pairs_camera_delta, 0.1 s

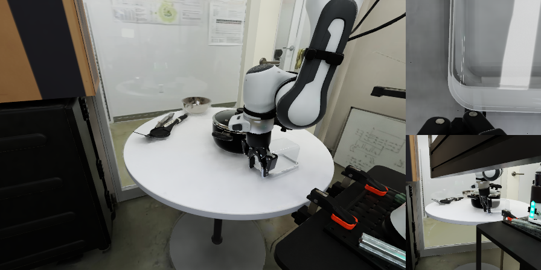R 191 118 678, 13 85 51, 48 39 -79, 57. Camera 423, 2 -90 -44

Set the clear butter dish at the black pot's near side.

position x=-2 y=+1 z=+4 rotation rx=+0.1 ry=+0.2 rz=+0.0 grip=-40
